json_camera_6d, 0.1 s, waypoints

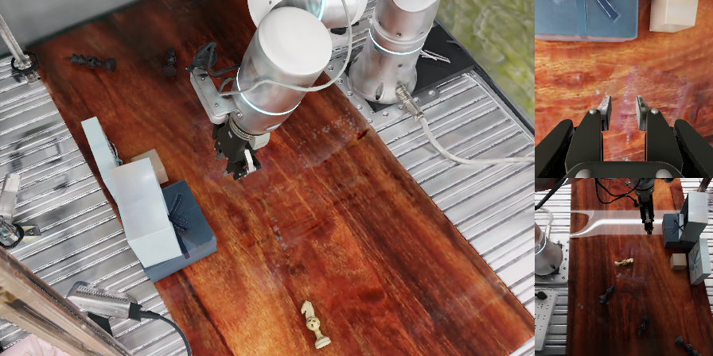R -84 -31 1003, -29 33 90, -46 -87 18, 30. Camera 1007, 2 -46 -89
{"arm": {"position": [-0.084, -0.031, 1.003], "rotation": [-0.839, 0.365, -0.404, -0.462, -0.869, 0.175], "gripper": 0.030}}

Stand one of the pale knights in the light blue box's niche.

{"arm": {"position": [-0.071, -0.088, 1.044], "rotation": [-0.800, 0.596, -0.072, -0.595, -0.771, 0.226], "gripper": 0.036}}
